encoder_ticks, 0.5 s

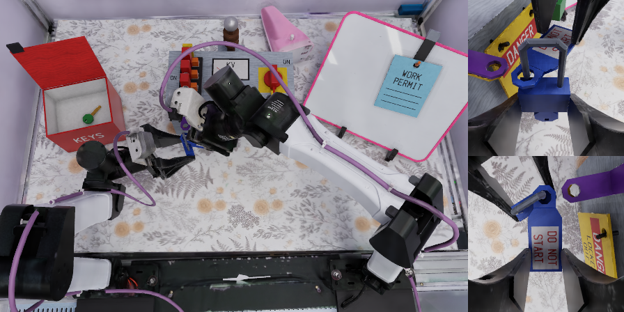R joints 47 109 100 -44 -18 -24, 290 72 191, 15 63 -76, 98 -21 2, 33. L joints -5 90 20 70 68 1, 287 127 147, 30 -95 0, -95 -30 -1, 42. Camera 22 27 893, 31 -1 -95, -3 -100 0
2587,3284,3183,1544,1838,1773,33,1994,3076,2275,2845,2818,2060,42

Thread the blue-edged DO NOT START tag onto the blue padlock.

2588,3294,3188,1540,1838,1772,22,1994,3076,2275,2845,2818,2060,30
